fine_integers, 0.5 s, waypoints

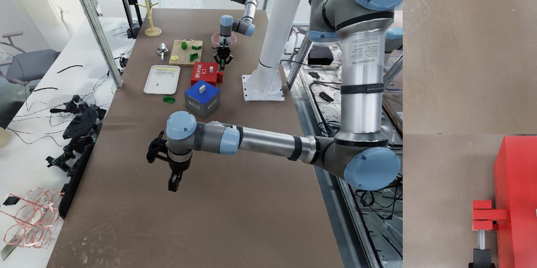R 270 -137 68, 3 26 -97, 100 -10 0, 20. L 475 804 275, 11 5 -99, -21 -97 -7, 87. Camera 377 1125 1005, 2 -58 -81, -100 -3 0
26983,-13667,6760,-21877,-19806,-2890,2005,47482,80435,27547,-30584,3332,-1657,8702

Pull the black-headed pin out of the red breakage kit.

27024,-14604,6819,-21888,-19820,-2870,0,47482,80436,27548,-30584,3331,-1658,8711
